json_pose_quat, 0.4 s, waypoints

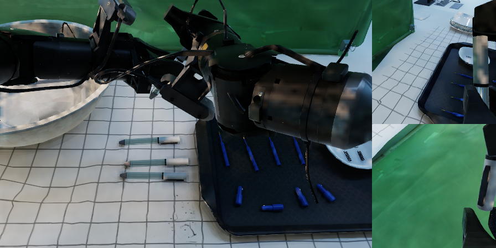R 427 12 269, 95 10 -29, 8 81 57, 19. L 411 58 219, 34 -89 -30, -92 -38 9, 13. Camera 9 48 518, 67 -3 -74, -1 -100 3
{"right": {"position": [0.427, 0.012, 0.269], "rotation": [0.556, 0.211, 0.774, 0.219], "gripper": 0.019}, "left": {"position": [0.411, 0.058, 0.219], "rotation": [0.361, 0.684, -0.424, 0.471], "gripper": 0.013}}

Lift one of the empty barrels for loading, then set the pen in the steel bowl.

{"right": {"position": [0.430, -0.014, 0.272], "rotation": [0.532, 0.232, 0.785, 0.217], "gripper": 0.020}, "left": {"rotation": [0.361, 0.684, -0.425, 0.471], "gripper": 0.000}}
